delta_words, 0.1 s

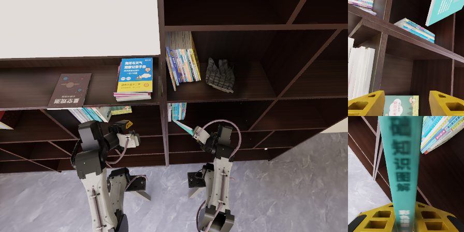R 149 810 356, -38 70 60, 56 -34 76, 10. L -180 634 316, 52 49 70, 16 75 -64, 42. Camera 1056, 1 86 52, 100 -1 0

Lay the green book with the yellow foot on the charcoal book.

R left 53 up 48 near 14 tipaway 4 ccw 17 close 10 L right 30 up 14 near 18 tipnear 13 cw 6 tipleft 2 open 1
